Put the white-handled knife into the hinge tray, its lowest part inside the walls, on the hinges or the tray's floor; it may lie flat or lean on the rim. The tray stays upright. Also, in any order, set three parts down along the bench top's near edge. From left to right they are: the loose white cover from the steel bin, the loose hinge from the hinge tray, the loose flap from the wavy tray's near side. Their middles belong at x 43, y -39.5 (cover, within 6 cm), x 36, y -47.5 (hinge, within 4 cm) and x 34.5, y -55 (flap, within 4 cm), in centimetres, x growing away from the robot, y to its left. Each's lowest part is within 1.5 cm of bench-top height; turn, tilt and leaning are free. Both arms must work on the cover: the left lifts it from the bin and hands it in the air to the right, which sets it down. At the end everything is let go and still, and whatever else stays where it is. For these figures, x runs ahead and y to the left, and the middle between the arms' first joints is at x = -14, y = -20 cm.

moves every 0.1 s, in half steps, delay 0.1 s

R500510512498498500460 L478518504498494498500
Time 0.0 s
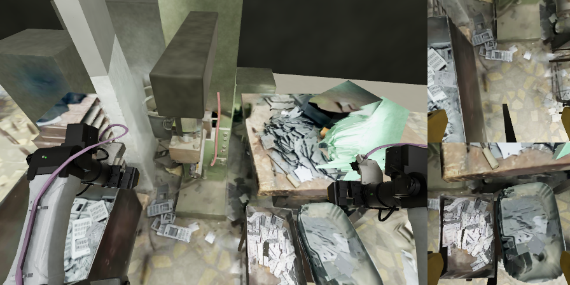C546 R602627327505588547600499493095 L427630341507589545599498490094

R498522523498494500460 L457536507497486496500
R499532533496492499475 L439552510497482496500
R496538539494490499500 L437554512499482494500
R495534541496488499500 L440548516501484494500
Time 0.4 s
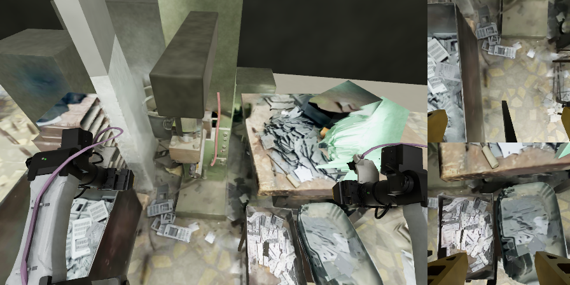C546 R602631329504589546600499494053 L420637341504591542600496499094

R495532541498488498500 L442546520503484495500
R496532539498490498500 L441548522503484493500
R494532539498488498500 L441554522501484494500
R495534541498488498500 L439554522501484494500
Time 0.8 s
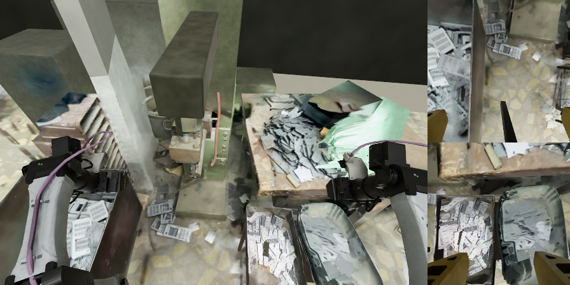C546 R602636335502590544600499498053 L409645342501591541599494511094

R494536539496488499500 L439554522501484494500
R492534540496488499500 L438552520501484494500
R492534540496488499500 L436554520501484494500
R492534540496488499500 L436554520501484494500
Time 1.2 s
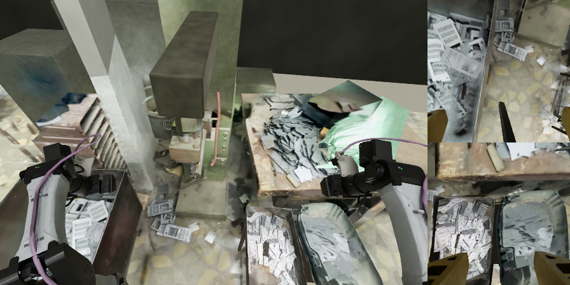C546 R602641340501591542600498502053 L400653344499592539597492521094

R494536537496488499500 L438556520499484494500
R494536537496488499500 L438556518499482494500
R492536538496486499500 L438556518499482494500
R492536538496486499500 L435558515501480494500
